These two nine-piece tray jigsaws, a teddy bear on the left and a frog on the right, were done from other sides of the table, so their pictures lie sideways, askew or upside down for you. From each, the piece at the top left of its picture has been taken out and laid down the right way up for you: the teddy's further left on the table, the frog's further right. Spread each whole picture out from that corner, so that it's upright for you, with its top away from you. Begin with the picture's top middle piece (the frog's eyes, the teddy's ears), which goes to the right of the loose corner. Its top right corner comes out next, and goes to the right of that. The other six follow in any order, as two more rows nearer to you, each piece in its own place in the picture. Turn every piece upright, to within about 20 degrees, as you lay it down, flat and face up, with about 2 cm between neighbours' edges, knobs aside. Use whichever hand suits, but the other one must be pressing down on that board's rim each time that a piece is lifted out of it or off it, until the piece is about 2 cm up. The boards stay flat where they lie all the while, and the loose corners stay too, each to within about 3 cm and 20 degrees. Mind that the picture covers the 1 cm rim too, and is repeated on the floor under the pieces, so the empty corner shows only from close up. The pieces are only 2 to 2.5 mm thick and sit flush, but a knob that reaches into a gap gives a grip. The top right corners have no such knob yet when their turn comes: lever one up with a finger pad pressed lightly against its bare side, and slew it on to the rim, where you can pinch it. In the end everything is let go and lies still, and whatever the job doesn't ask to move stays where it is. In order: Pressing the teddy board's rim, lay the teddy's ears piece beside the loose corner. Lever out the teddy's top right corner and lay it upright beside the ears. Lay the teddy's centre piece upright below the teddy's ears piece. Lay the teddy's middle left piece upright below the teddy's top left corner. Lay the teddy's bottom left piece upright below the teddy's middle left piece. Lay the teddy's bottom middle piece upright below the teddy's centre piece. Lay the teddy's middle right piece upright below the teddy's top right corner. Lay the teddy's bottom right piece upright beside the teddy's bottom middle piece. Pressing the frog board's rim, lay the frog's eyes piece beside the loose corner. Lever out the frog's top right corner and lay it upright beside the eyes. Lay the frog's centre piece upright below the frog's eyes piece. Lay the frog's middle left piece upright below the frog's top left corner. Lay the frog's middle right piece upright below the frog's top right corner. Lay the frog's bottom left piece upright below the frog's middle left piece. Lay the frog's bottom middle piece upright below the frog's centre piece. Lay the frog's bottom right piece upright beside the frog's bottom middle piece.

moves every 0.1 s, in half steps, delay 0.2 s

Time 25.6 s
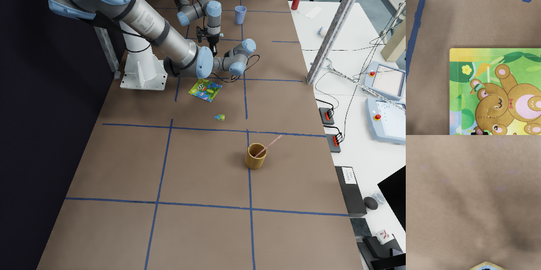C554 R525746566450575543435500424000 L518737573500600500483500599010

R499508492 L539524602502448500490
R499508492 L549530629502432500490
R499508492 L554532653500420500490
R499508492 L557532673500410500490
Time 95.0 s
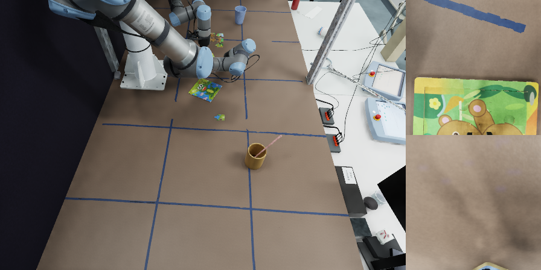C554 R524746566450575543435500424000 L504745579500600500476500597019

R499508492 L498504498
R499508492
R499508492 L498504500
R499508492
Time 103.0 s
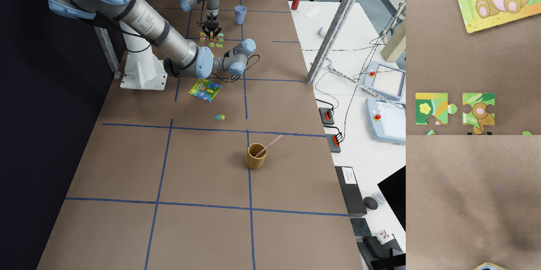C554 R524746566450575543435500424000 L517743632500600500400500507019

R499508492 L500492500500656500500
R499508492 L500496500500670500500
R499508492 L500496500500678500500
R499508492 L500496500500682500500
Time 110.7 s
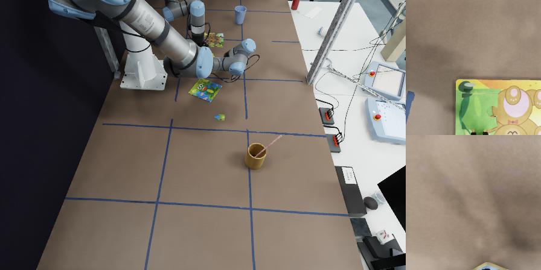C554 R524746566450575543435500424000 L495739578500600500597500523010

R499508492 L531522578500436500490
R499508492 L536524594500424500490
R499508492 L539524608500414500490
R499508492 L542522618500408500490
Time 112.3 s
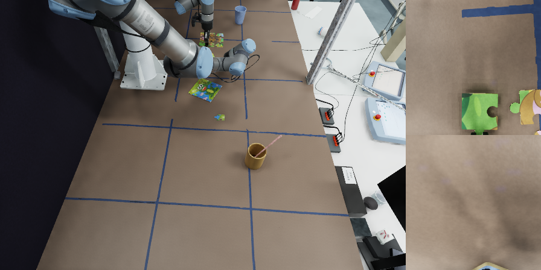C554 R524746566450575543435500424000 L509746623499600501512500599010

R499508492 L500500504
R499508492
R499508492
R499508492
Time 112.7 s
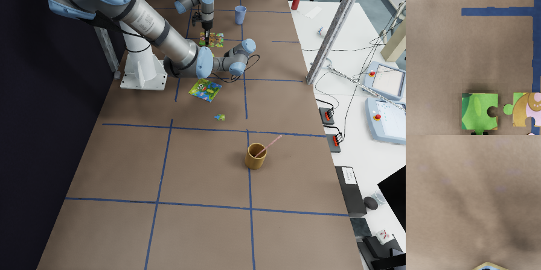C554 R524746566450575543435500424000 L510746625500600500507500600010

R499508492
R499508492
R499508492
R499508492
R499502492 L500504500
R499496492 L500506500
R499492492 L500508500
R500488494 L500510502
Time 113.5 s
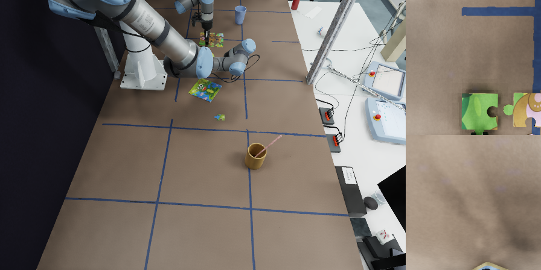C554 R524746566450575543435500424000 L509746625500600500506500600010

R502484496 L502508502500500502514
R502484496 L502506500500500500509
R504484496 L502502500500500500509
R504486494 L502498500500500500509
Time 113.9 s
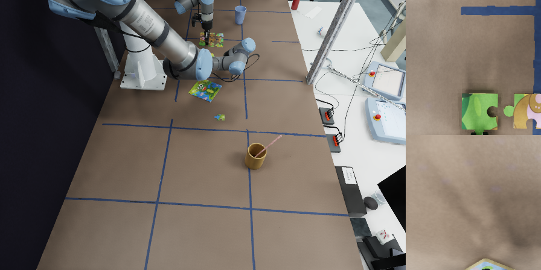C554 R524745566450575542435500424000 L509747625500600500507500600010

R504486494500502500521 L502486500500500500505
R504486494500502500521 L500474500
R504484494500502500521 L500462500
R504484496500502500521 L500454502
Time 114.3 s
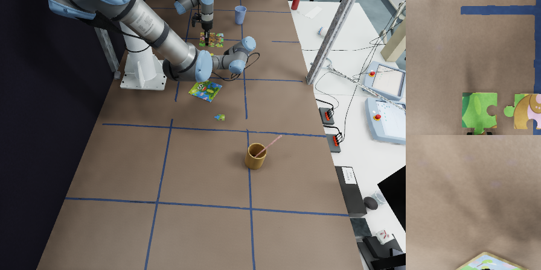C554 R524743566450575543435500424000 L509747625500600500507500600019

R504484496500500500513 L500452502
R502484496 L502450502
R502484494 L502448502
R502486494 L502452502
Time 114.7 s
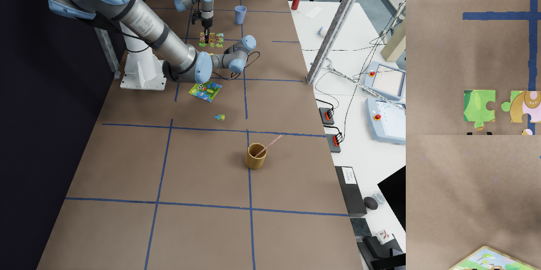C554 R524741566450575543435500424021 L509742625500600500507500600019

R504486494 L502456494
R504484494 L503458486
R504484496 L505460478
R504482496 L506460472
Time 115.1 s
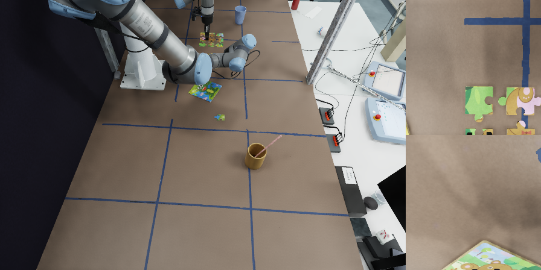C554 R524739566450575543435500424021 L509736625500600500507500600019

R504482496 L506460468
R504482494 L506460468
R504484494 L506466472
R504484494 L506466472
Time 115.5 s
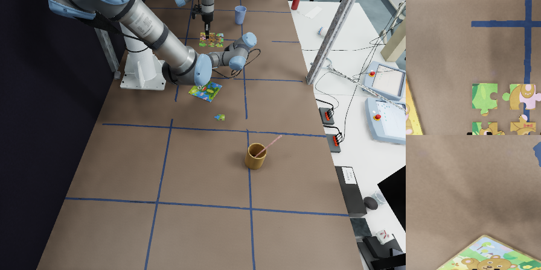C554 R524737566450575543435500424021 L510732622500600500507500600019

R502484494 L506466472
R502482496 L506464470
R502482496 L506462468
R504482496 L506460468
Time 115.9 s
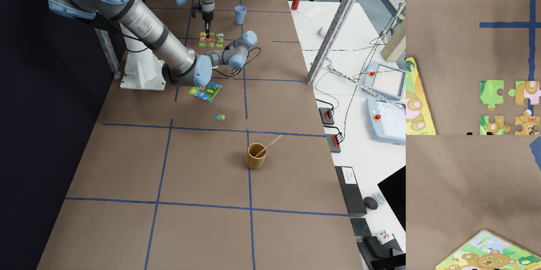C554 R524735566450575543435500424021 L510728618500600500507500600019

R504482494 L506460468
R504484494 L506466472
R504484494 L506466472
R504484494 L506466472
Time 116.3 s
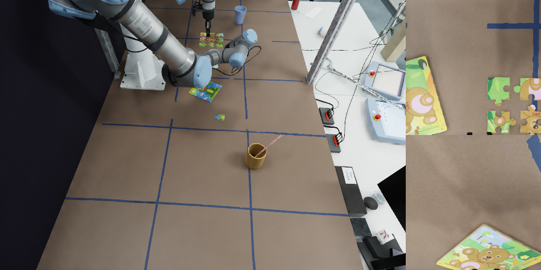C554 R524733566450575543435500424021 L511724615500600501507499600019

R504482496 L506464470
R504482496 L506462470
R504482496 L506462470
R502484496 L506464470
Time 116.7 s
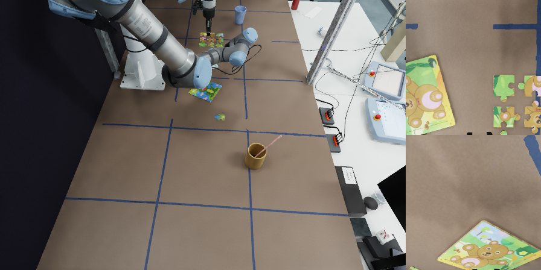C554 R524730566450575543435500424021 L512720611500600501507499600019

R502484494 L506466472
R502488494 L505474480
R504462494 L507452461
R504436494 L512432441
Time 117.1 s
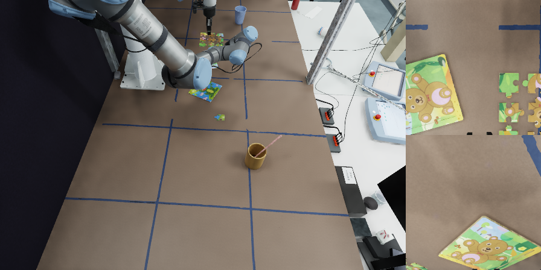C554 R524728566450575543435500424021 L512716608500600501507499600019

R504440496 L511438447500542500500
R504454496 L507450459500584500500
R502472496 L504468476500624500500
R502486494 L503482488500650500500
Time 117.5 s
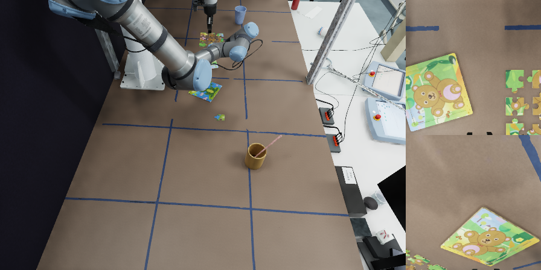C554 R524723566450575543435500424021 L513710602500600501511499599019

R502494494 L502490494500664502481
R504498494 L502494496500670502481
R504500496 L502496498500630502481
R502500496 L502498500500590500490
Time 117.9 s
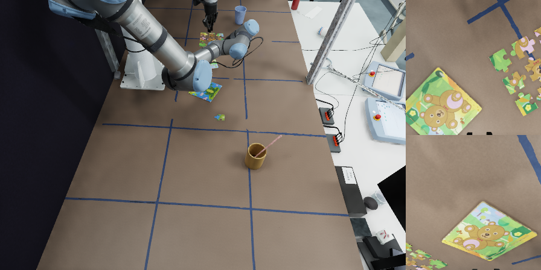C554 R524720565450575543435500424021 L514707600500600501563500577019

L502500500500552500491
L502500502500526500500
L502500502500512500500
hold
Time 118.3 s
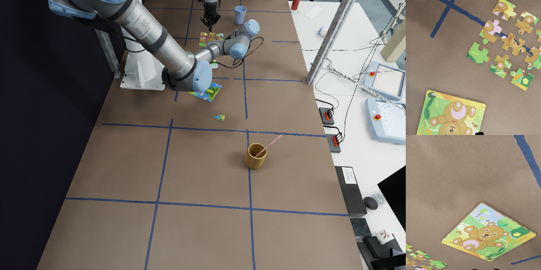C554 R524720565450575543435500424021 L514707600500600501590500543000

hold
hold
hold
hold
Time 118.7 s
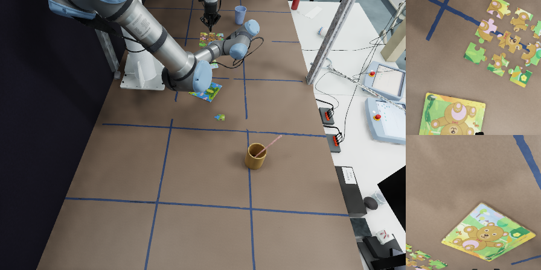C554 R524720565450575543435500424021 L514707600500600500592500538000

hold
R500502500
R496506498502496496500
R491512493503490490500
R485520485505484484500
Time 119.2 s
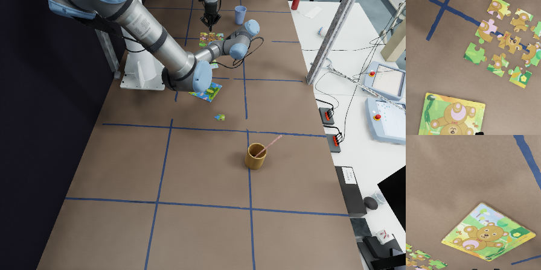C554 R524720565450575543435500424021 L514707600500600501592500539000

R476526476507476478500
R470532466508468471500
R463536458508460465500
R459540449509452459500
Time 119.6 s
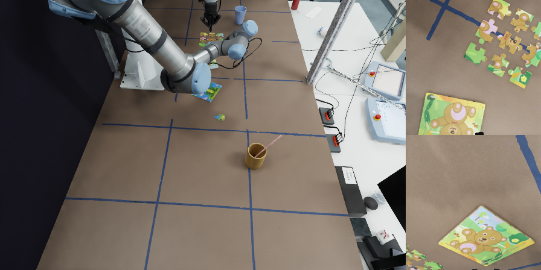C554 R523722563452577541440505420021 L514707600500600501592500540000

R454540439509446455500
R449540429509438453500
R445536421509432451500
R442532414507426449500
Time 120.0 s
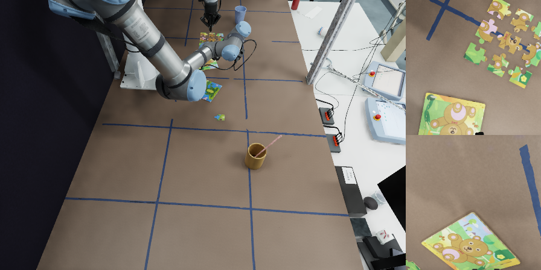C554 R518726558458583536457517411021 L514707600500600501592500539000

R442526406505422450500
R439520398503418450500
R441512392501414450500
R440504388499412452500
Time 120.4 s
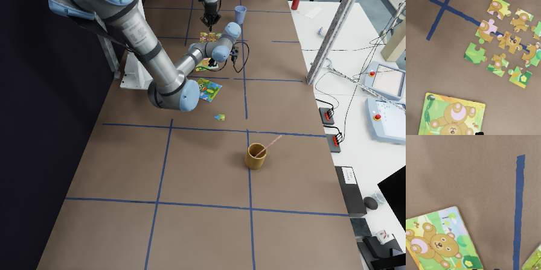C554 R512731548467590528489526404021 L514707600500600501592500539000

R442496384497410454500
R444488383495412456500
R448482383493412460500
R452476387492416464500
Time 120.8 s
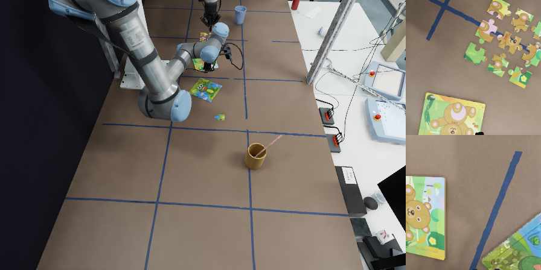C554 R505732535478596518529524407021 L514707600500600501592500539000

R457472391490420469500
R461468398488424471500
R466466406488430475500
R470466416489438479500
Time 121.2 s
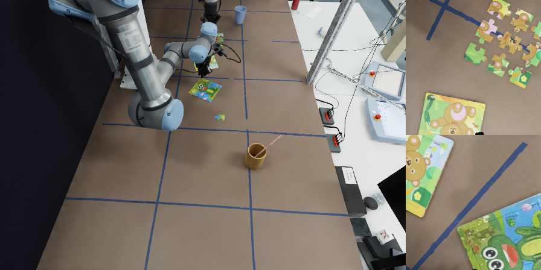C554 R499729521489599509563514423021 L514707600500600501592500539000

R475470427489448483500
R480474443491458487500
R485480459493470490500
R490488473496480494500
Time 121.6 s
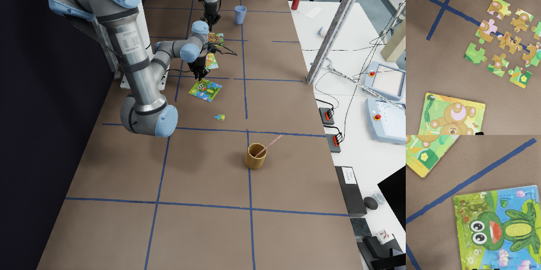C554 R495725511497600502581504442021 L514707600500600501592500539000

R495492484498488496500
R497496490498494498500
R498498496
hold
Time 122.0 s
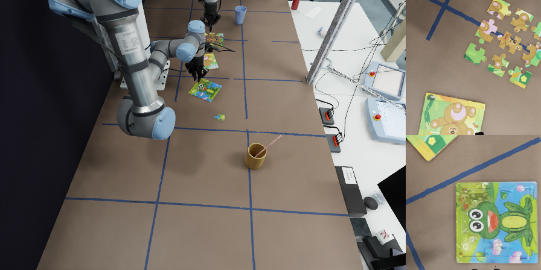C554 R494724507500600500587500451021 L514707600500600501592500539000

hold
hold
hold
hold
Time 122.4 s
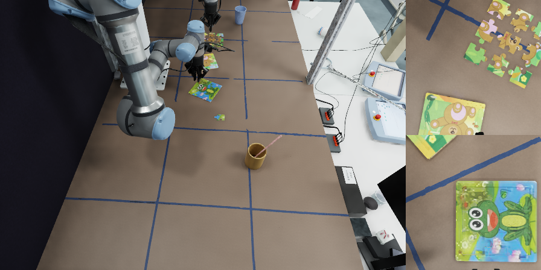C554 R494723506500600500587500451021 L514707600500600501592500539000

L502504494498502500500
L505514480496506502500
L511528457492514507500
L519546429489524509500
L525564400485534513500
L534578374479542515500
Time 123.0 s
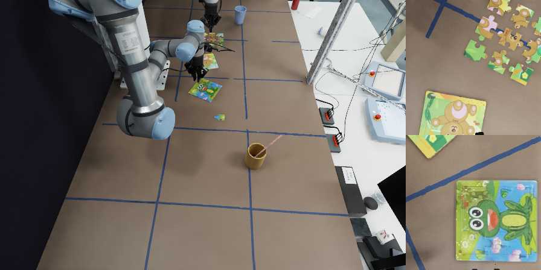C554 R494723506500600499587500451021 L514708598499600499593501537000

L540588351475552518500
L543592335469560518500
L544594321465566518500
L544590315459570519500
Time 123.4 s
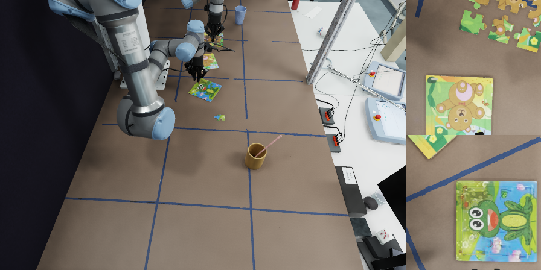C554 R494723506500600499587500451021 L518717584492599492597509521000

L542582311457574517500
L536572313453578517500
L532560321451578515500
L525546332449578513500
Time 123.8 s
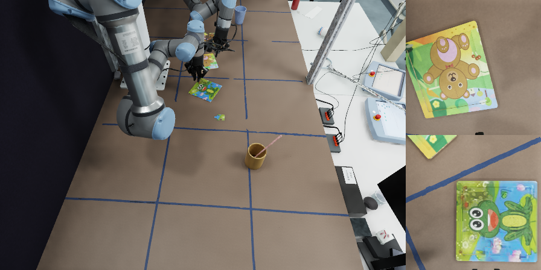C554 R494723506500600500587500451021 L523728561480596480598518490000

L520532344449576511500
L515520361449572509500
L508508377448568507500
L503498394452562505500
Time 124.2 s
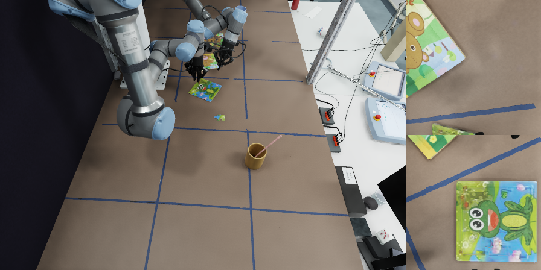C554 R494723506500600500587500451021 L526735540466589470588518456000

L500490412456556505500
L497486430462548503500
L499486448468538502500
L500488464476526502500
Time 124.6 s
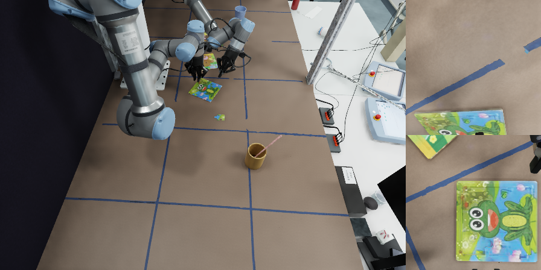C554 R494723506500600500587500451021 L526736527455581463572509431000

L501490478484516501500
L501494488490510501500
L502494494496504500500
L502496498
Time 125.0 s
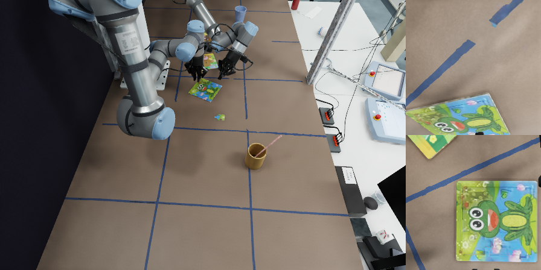C554 R494723506500600499587500451021 L526734522449577461563501422000

L502498500
L504498500
hold
hold
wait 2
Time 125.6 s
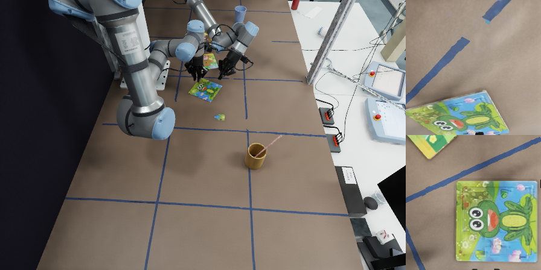C554 R494723506500600499587500451021 L526734521449576460562500421000

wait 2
L500516500
L502548502
L502576504
L498584506
L494566504
L494544502
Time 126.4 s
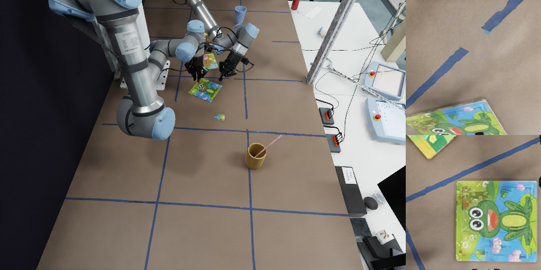C554 R494723506500600499587500451021 L527738521449576460562500421000

L494524500
L494512500
L496506498
L496504498
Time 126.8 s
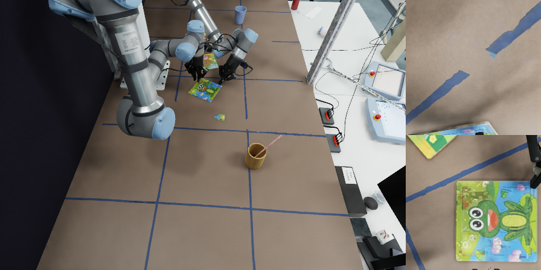C554 R494723506500600499587500451021 L527744522449576460562500421000

L496502498
L496502498
hold
hold
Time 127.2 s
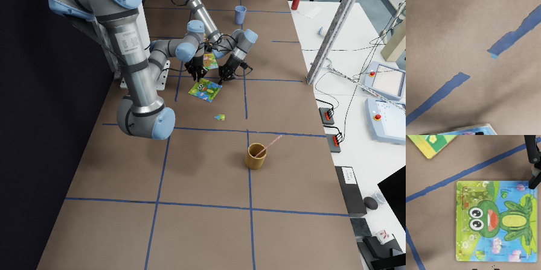C554 R494723506500600499587500451021 L527745522449576460562500421000

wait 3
L502500502
L502504502
L502506504
L502506504
L502506502
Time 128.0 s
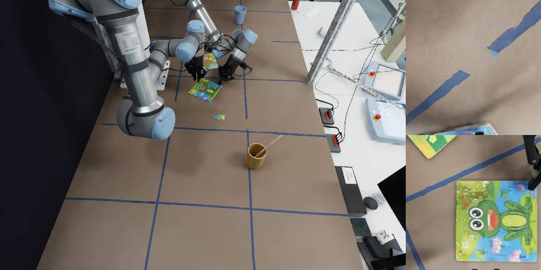C554 R494723506500600499587500451021 L526745522449576460562500421000

L502506502
L500506500
L500506500
L500508500
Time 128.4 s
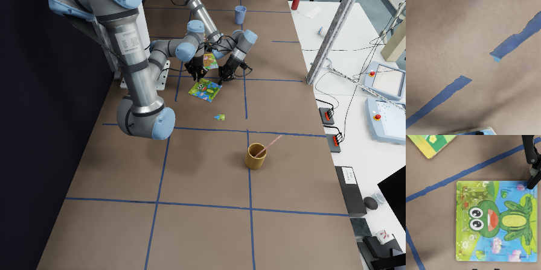C554 R494723506500600499587500451021 L526746522449576460562500421000

L500508500
L500508502
L500508502
L498508504
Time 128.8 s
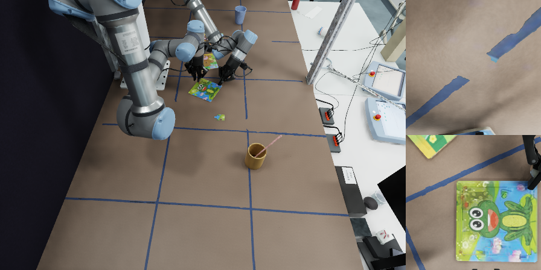C554 R494723506500600499587500451021 L527746522449576460562500421000

L498508504
L498508504
L498508504
L498508504
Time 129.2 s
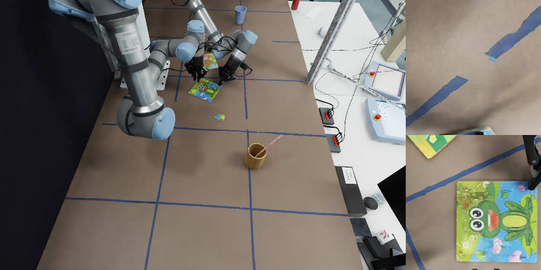C554 R494723506500600499587500451021 L527746522449576460561500421000

L498508504
R501526508 L498508504
R498584524 L498508504
R492642537 L498508504
R487656541 L498508504
R488626531 L498508504
R489584521 L498508504
R493546513 L498508504
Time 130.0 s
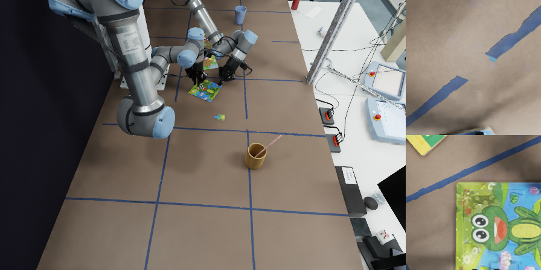C554 R493736510500600499587500451021 L527746522449576460561500421000

R496522506 L498508504
R498508504 L498508504
L498508504
R500494500 L498508504
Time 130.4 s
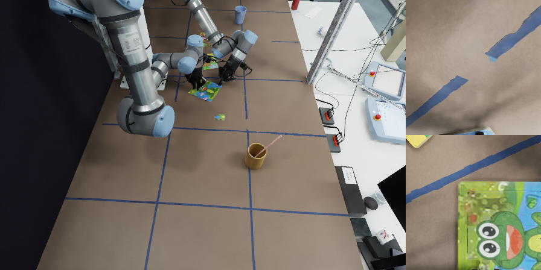C554 R492745512500600499587500451021 L527746522449576460561500421000

R500492498 L498508504
R500492498 L498508504
R500492498 L498508504
R502494498 L498508504
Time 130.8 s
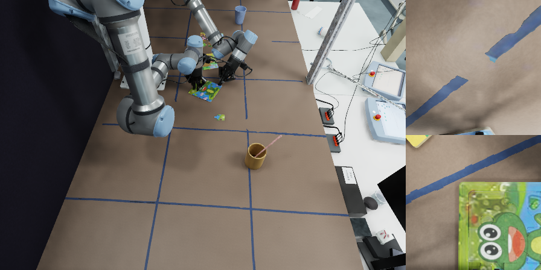C554 R492745512500600499587500451021 L527746522449576460561500421000

R502498498 L498508504
L498508504
L498508504
L498508504
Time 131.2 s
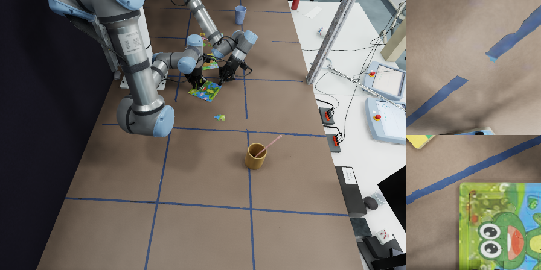C554 R492744512500600499587500451021 L527746522449576460561500421000

L498508504
R500504500 L498508504
R500506500 L498508504
R500508500 L498508504
R500508500 L498508504
R500506500 L498508504
R500506500 L498508504
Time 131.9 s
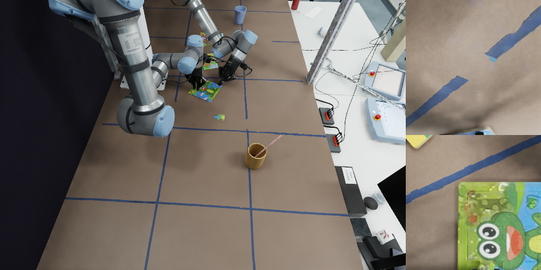C554 R493745512500600499587500451021 L527746522449576460561500421000

R500506500 L498508504
R498508500 L498508504
R498508500 L498508504
R498508500 L498508504
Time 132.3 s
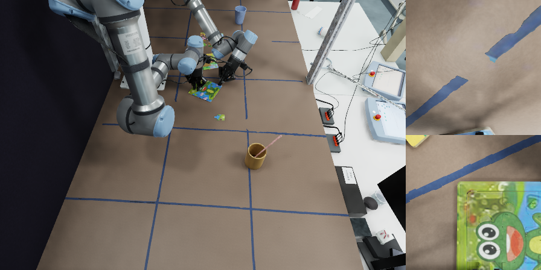C554 R493746511500600499587500451021 L527746522449576460561500421000

R498506500 L498508504
R498506502 L498508504
R498504502 L498508504
R498504502 L498508504
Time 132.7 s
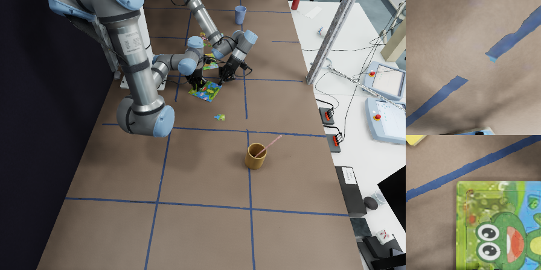C554 R493746511500600499587500451021 L527746522449576460561500421000

R498502502 L498508504
R498502502 L498508504
L498508504
R498502502 L498508504
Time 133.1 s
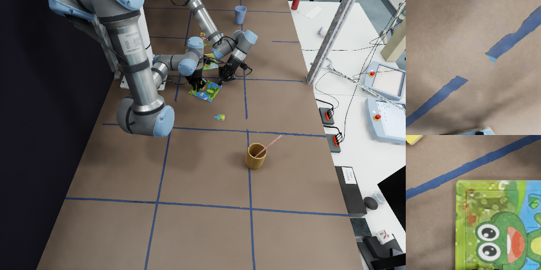C554 R493747511500600499587500451021 L527746522449576460561500421000

L498508504
L498508504
R500502500 L498508504
L498508504
R500502500 L498508504
R500502500 L498508504
R500502500 L498508504
R500504500 L498508504
L498508504
L498508504
L498508504
R500502500 L498508504
L498508504
R500504498 L498508504
R500500500 L498508504
L498508504
R500498498 L498508504
R500496498 L498508504
R500496498 L498508504
R500496498 L498508504
L498508504
L498508504
